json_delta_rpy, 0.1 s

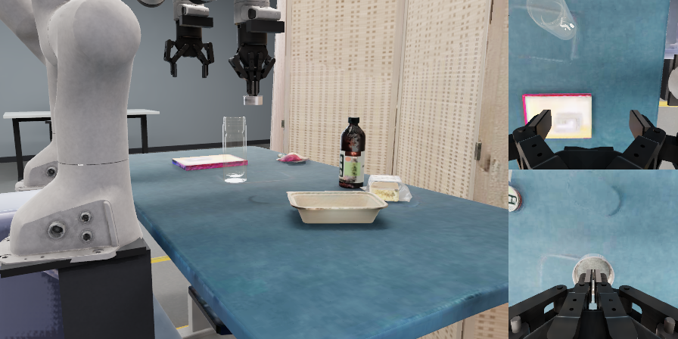R 413 -5 260, 2 1 -100, -100 -6 -2, 3. L 327 246 299, -2 -2 -100, -100 -2 2, 85. Camera -67 -983 258, 44 88 -19, 90 -44 0

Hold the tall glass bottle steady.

{"right": {"position": {"x": -0.7, "y": 11.0, "z": 2.2}, "grip": 0.00}}
